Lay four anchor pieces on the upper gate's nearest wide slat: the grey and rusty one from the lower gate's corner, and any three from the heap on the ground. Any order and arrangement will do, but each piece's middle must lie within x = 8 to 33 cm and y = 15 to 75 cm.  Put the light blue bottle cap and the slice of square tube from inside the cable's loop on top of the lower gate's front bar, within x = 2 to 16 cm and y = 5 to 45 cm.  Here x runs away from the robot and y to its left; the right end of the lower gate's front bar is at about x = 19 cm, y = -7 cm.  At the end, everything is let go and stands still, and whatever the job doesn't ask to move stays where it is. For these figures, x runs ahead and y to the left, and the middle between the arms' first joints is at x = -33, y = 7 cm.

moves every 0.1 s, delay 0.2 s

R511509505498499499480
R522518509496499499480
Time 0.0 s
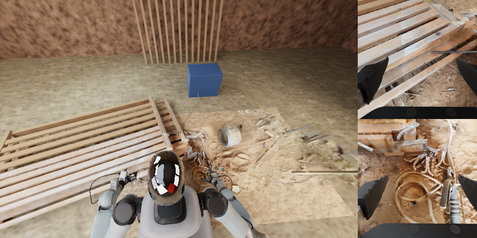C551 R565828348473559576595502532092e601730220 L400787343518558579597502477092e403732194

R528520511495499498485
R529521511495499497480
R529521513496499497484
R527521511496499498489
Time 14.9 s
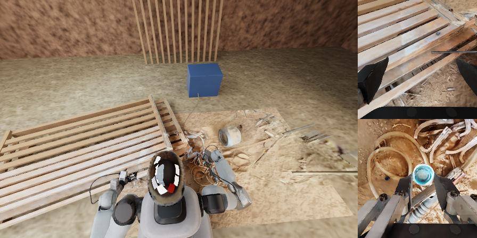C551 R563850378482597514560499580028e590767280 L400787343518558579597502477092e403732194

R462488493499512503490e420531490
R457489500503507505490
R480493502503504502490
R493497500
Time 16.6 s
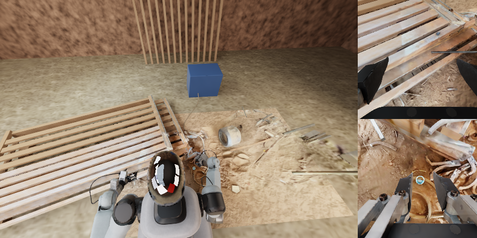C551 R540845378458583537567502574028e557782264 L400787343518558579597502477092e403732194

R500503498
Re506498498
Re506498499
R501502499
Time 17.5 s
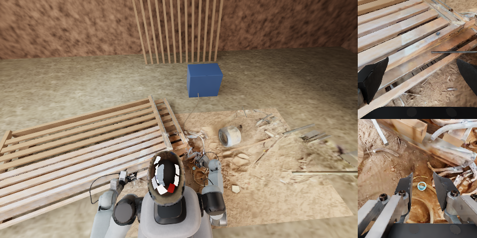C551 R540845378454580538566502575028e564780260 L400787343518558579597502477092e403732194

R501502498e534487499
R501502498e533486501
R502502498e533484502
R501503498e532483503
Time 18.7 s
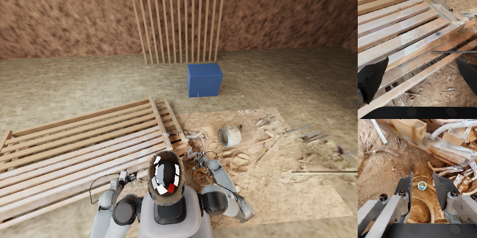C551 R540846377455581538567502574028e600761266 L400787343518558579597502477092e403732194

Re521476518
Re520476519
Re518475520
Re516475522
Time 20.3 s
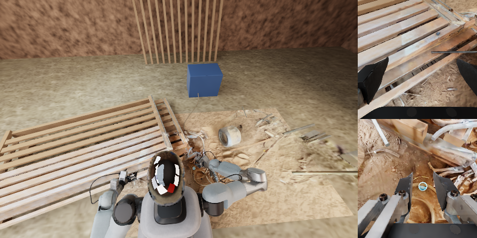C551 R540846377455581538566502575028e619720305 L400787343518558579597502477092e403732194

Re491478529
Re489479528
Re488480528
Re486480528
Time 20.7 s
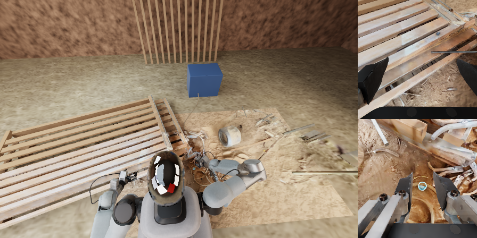C551 R540846377455581538566502575028e617712315 L400787343518558579597502477092e403732194

Re484481528
Re482482527
Re481484526
hold
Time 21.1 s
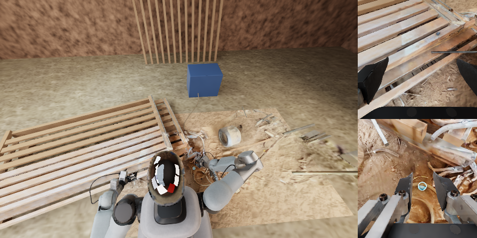C551 R540846377455581538566502575028e610704326 L400787343518558579597502477092e403732194

hold
hold
R500499502
hold
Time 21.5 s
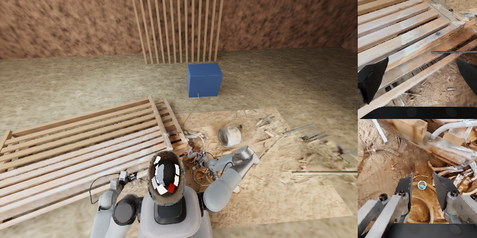C551 R540846377455581538566502575028e607701331 L400787343518558579597502477092e403732194

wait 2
R500505500500509500504
R499511500500517500500
R493514492498518500508
R493514493498518500506
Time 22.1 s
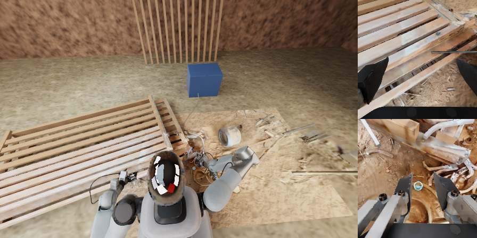C551 R541848379461581544576500566030e606704331 L400787343518558579597502477092e403732194

R492513494498518500508
R493514494498519500505
R493513495499518501506
R493514495499518501500
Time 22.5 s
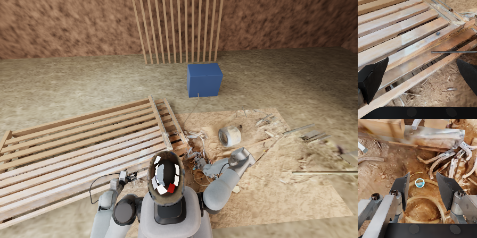C551 R541853378474582551590500544038e604711333 L400787343518558579597502477092e403732194

R495515495498519500500
R494514496498518500500
R495513497499519501500
R495514498499519501500
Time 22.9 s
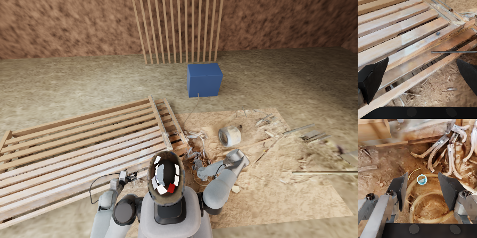C551 R539859377492583555599501514043e598721335 L400787343518558579597502477092e403732194

R496515497499519500500
R496514498499519500500
R496514498499519501500
R496513499499519501500
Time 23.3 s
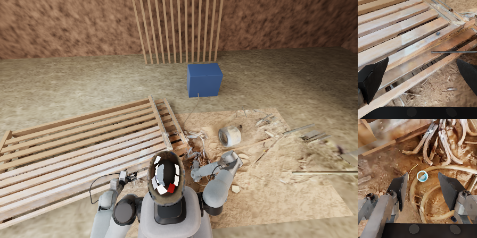C551 R538865376508584553599501484043e592731336 L400787343518558579597502477092e403732194

R497514499499519501500e489527492
R497514499499519501500e489528489
R499517498499520501500
R498518499499520501500
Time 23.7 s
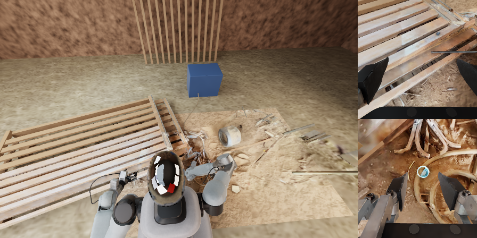C551 R537870376521585548590501457043e586741335 L400787343518558579597502477092e403732194

R499518501499514501500
R501516502500507500500e494520487
R503513502500505500500e498518485
R502512497499505500500
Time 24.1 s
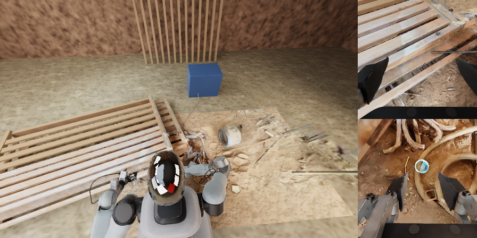C551 R537877377530585543580502440043e580749333 L400787343518558579597502477092e403732194

R501509500500503500500
R500508500500502500500
R501508500500503500500e499512489
R500507501500503501500e499513487
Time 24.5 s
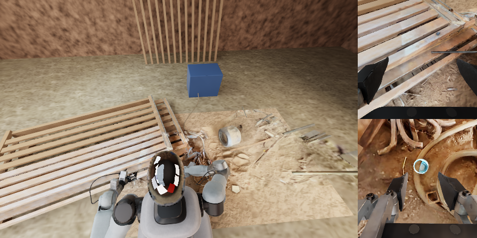C551 R537881376532586540577501436043e579754329 L400787343518558579597502477092e403732194

R501508497499503501500
R500504500
R499502500
hold
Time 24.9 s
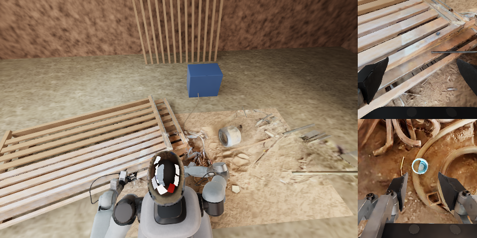C551 R538883377533586539575501434043e578757326 L400787343518558579597502477092e403732194

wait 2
R501509503
R503515506
R504512505
R504510504
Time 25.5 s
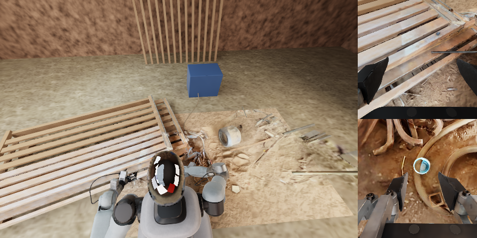C551 R538886378532586539575502434043e577758326 L400787343518558579597502477092e403732194

R503510504e496510491
R503510503e497510490
R503509501
R501505503
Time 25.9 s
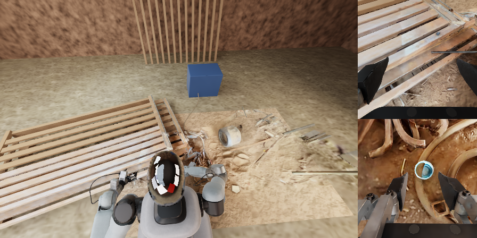C551 R539890379533586539575502434043e575760324 L400787343518558579597502477092e403732194

R501504503
R502506502
R502507502
R502505501e498506493
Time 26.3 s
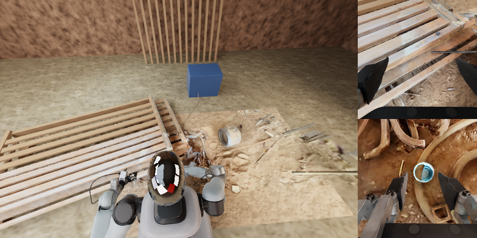C551 R540892381533586539575502434043e574762323 L400787343518558579597502477092e403732194

R500502501500500500460e499505494
R500501498499501500460
R500500499500500500468
R500500500500500500472
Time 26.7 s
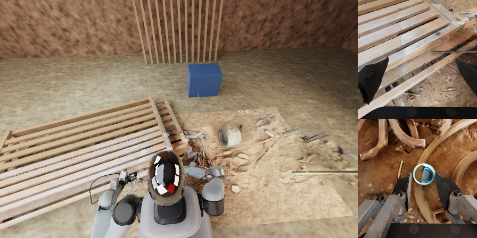C551 R540893381533586539575502434028e574763321 L400787343518558579597502477092e403732194

R500500500500500500472
R500500500500500500472
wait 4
R499477498500499500490
R498455496500497500490
R493445492501492501490
R488446483500487501490
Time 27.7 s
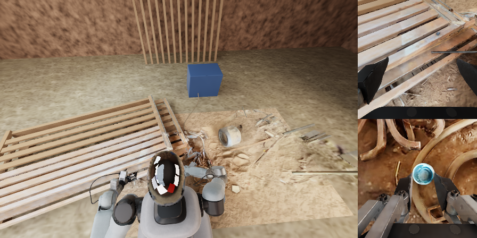C551 R542885380533586539576500434028e579759322 L400787343518558579597502477092e403732194

R488449476499485501490
R488449477500485502490e534473494
R484449478500485501490e529475494
R480450478499484501490
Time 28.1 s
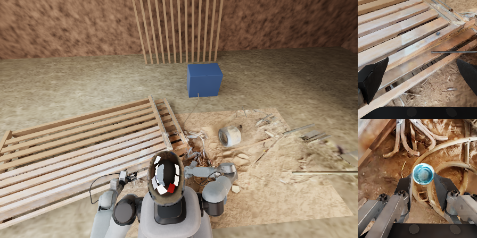C551 R539863373525586545587501450028e593747323 L400787343518558579597502477092e403732194

R468453485499482502490
R464456489500482501490
R461467495500485501490
R465478498500488500490e489492519
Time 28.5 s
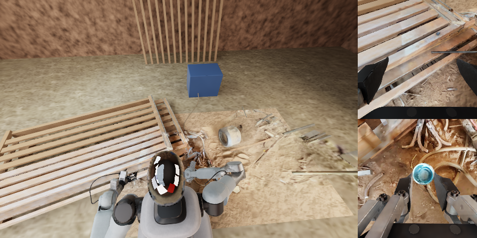C551 R528845366513586549596501473028e599739324 L400787343518558579597502477092e403732194

R466482502500489500490e485492521
R479488501500493500490
R479491503501494500490
R472492504500492500490
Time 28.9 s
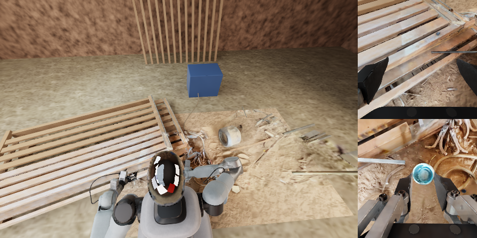C551 R517838366506586550599501486028e596737329 L400787343518558579597502477092e403732194

R464489507500490501490
R479493506500494500490e486493516
R478495505501494500490e483493518
R471496506501492500490
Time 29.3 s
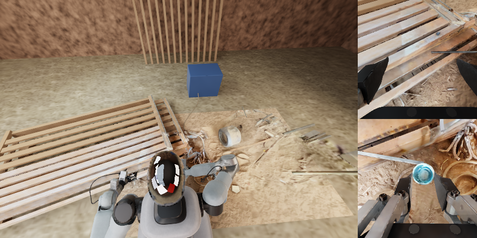C551 R505834368500587550600502497028e590737335 L400787343518558579597502477092e403732194

R463495506500490500490
R478497505500494500490
R477500506501494500490
R471504505500491500490e477496515
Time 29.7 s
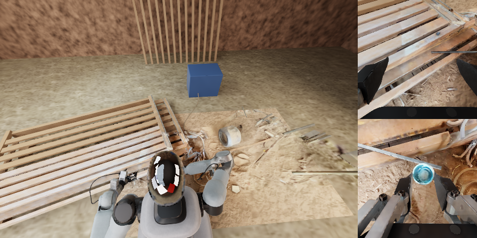C551 R494833369494586550600502508028e582735341 L400787343518558579597502477092e403732194

R463503506500490500490e473494518
R481501507501494499490
R480506504501494500490
R473511504500491500490
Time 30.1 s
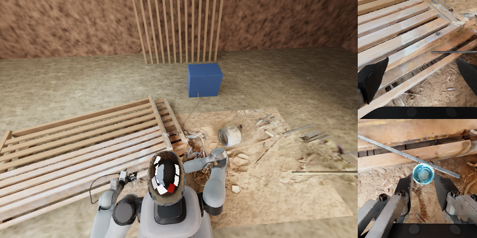C551 R482834371489586549598502519028e574735346 L400787343518558579597502477092e403732194

R465512503500490500490
R482508503500495499490
R482511503500495500490
R475516503500492500490
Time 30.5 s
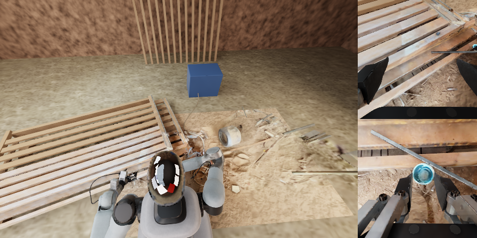C551 R472837372483586548595502530028e566736348 L400787343518558579597502477092e403732194

R469519502500490499490
R483512502500494499490
R483512503500495500490
R475517503500492500490
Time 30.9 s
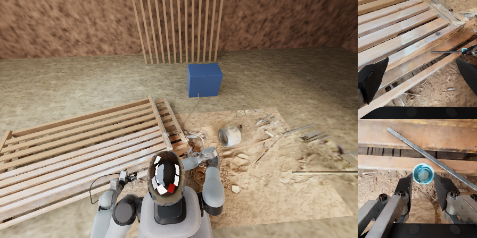C551 R462843373478586546592502540028e559738349 L400787343518558579597502477092e403732194

R469519502500491499490
R484512502501495499490
R484513503501495500490e489512495
R480518502500494500490e486515493
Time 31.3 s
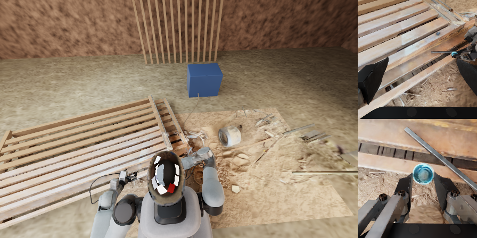C551 R452848374474586543587502549028e551741349 L400787343518558579597502477092e403732194

R478518501499495500490
R486511503500497500490
R492511502
R495513499e495514491
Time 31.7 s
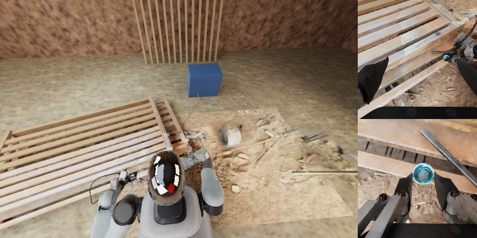C551 R444854375470586541583502555028e546745347 L400787343518558579597502477092e403732194

R495513498e497516489
R495511499499500500490
R495508500
R497504501
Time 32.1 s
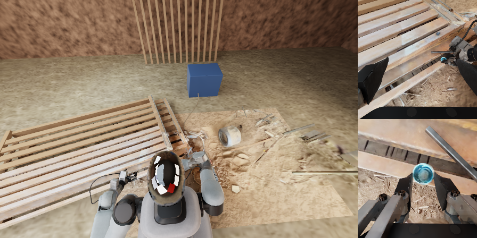C551 R442859374470586541583502556028e544749345 L400787343518558579597502477092e403732194

R499505500e502510492
R499506499e503512491
R501509498
R501507500
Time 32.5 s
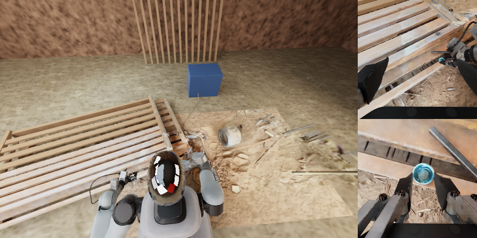C551 R441861374470586541583502556028e543751343 L400787343518558579597502477092e403732194

R500503501500499500514
R499501499500499500512
R500500500500500500509e501504497
Re501504497
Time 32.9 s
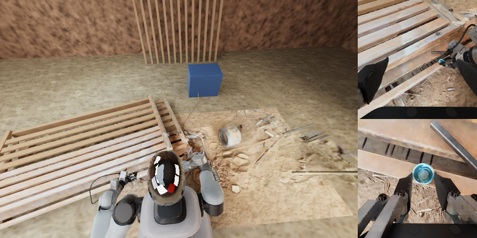C551 R441863374470586541582502557036e543753342 L400787343518558579597502477092e403732194

hold
R502501500
R502501500
hold
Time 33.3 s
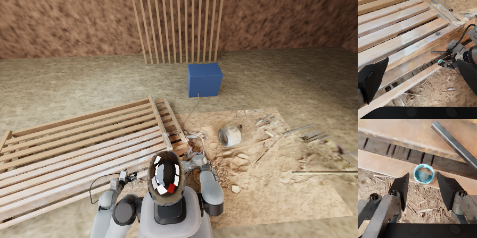C551 R441863374470586541583502556039e543754341 L400787343518558579597502477092e403732194

hold
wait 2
R506478497500499499500
R513457493
R519462493499496501500
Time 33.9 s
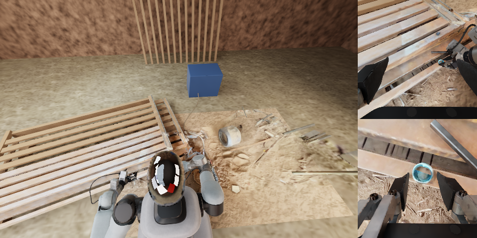C551 R444861373472587540583501556039e547752342 L400787343518558579597502477092e403732194

R525480490498493500500
R534491492498494498500
R518494494499496500500
R518499495499496500495
